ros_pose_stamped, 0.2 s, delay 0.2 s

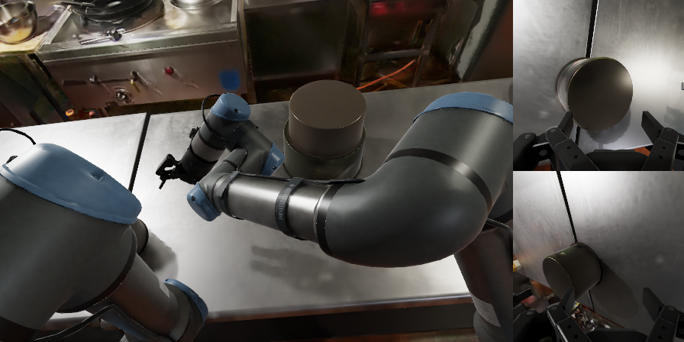R 449 309 139, -19 60 -78, -8 -80 -59, 88. L 356 535 174, 20 -39 -90, 24 -87 43, 88. Camera -18 -7 827, 61 12 -78, 7 -99 -10
right_pose: {position: {x: 0.4488, y: 0.3089, z: 0.1391}, orientation: {x: -0.943, y: 0.010, z: 0.104, w: 0.316}}
right_gripper: {position: 0.0876}
left_pose: {position: {x: 0.3565, y: 0.5347, z: 0.1743}, orientation: {x: 0.964, y: 0.142, z: 0.072, w: 0.211}}
left_gripper: {position: 0.0876}

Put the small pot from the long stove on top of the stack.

right_pose: {position: {x: 0.4443, y: 0.3356, z: 0.1316}, orientation: {x: -0.941, y: 0.002, z: 0.102, w: 0.323}}
left_pose: {position: {x: 0.3475, y: 0.5483, z: 0.1645}, orientation: {x: 0.962, y: 0.125, z: 0.083, w: 0.227}}
